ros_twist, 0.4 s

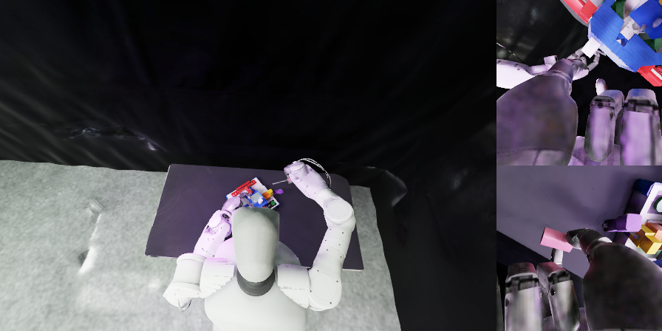R 601 -187 109, -11 -11 -99, -99 -5 11, 13, tips -35 -86 194, -35 -109 197, -18 -75 99, 1 -78 91, 19 -87 80. L 419 35 160, 34 -80 -49, 93 38 3, 30, tips -44 77 197, -42 114 197, -17 75 101, 3 76 93, 21 82 84. Camera -86 36 1324, 53 2 -85, 8 -100 2

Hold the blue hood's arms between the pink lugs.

right_twist: {linear: {x: 0.003, y: -0.060, z: -0.003}, angular: {x: -0.01, y: -0.05, z: 0.01}}
right_gripper: {position: 0.009}
right_thumb: {thumb_x: 0.000, thumb_y: 0.000, thumb_z: 0.000}
right_index: {index_x: 0.000, index_y: 0.000, index_z: 0.000}
right_middle: {middle_x: 0.000, middle_y: 0.000, middle_z: 0.000}
right_ring: {ring_x: 0.000, ring_y: 0.000, ring_z: 0.000}
right_little: {little_x: 0.000, little_y: 0.000, little_z: 0.000}
left_twist: {linear: {x: 0.000, y: 0.000, z: 0.000}, angular: {x: 0.00, y: 0.00, z: 0.00}}
left_gripper: {position: 0.033}
left_thumb: {thumb_x: 0.000, thumb_y: 0.000, thumb_z: 0.000}
left_index: {index_x: 0.000, index_y: 0.000, index_z: 0.000}
left_middle: {middle_x: 0.000, middle_y: 0.000, middle_z: 0.000}
left_ring: {ring_x: 0.000, ring_y: 0.000, ring_z: 0.000}
left_little: {little_x: 0.000, little_y: 0.000, little_z: 0.000}
